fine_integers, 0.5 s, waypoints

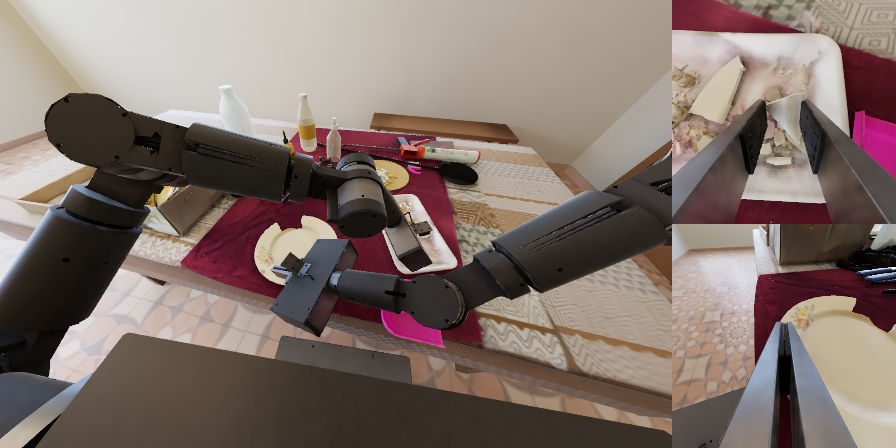R 318 161 64, 26 83 -50, 95 -30 0, 0. L 438 -148 39, 19 -55 -81, -95 -32 0, 26. Base. Head 9 49. Camera 148 13 438, 65 9 -75, 14 -99 0
31827,16114,6422,-18586,-13595,-10704,0,43789,-14848,3933,21834,-15746,7064,2629,0,0,0,1489,8485

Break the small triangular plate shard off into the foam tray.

31733,16194,6363,-18563,-13610,-10684,0,43837,-14930,3864,21832,-15737,7072,4129,-4,20,-2,1476,8471
